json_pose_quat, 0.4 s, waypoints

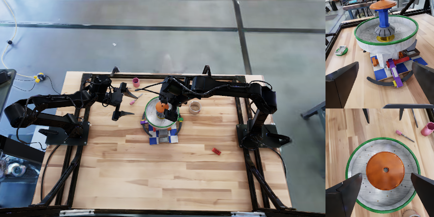R 78 -9 215, 10 50 -86, 99 -17 1, 71. L 107 149 150, -8 -91 -40, -98 15 -14, 79. Camera -314 6 1024, 42 0 -91, 1 -100 1
{"right": {"position": [0.078, -0.009, 0.215], "rotation": [0.164, -0.738, -0.622, -0.204], "gripper": 0.071}, "left": {"position": [0.107, 0.149, 0.150], "rotation": [0.377, 0.515, -0.658, 0.399], "gripper": 0.079}}

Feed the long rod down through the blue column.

{"right": {"position": [0.057, -0.109, 0.213], "rotation": [0.185, -0.714, -0.642, -0.210]}, "left": {"position": [0.181, 0.217, 0.117], "rotation": [0.230, 0.629, -0.700, 0.249]}}
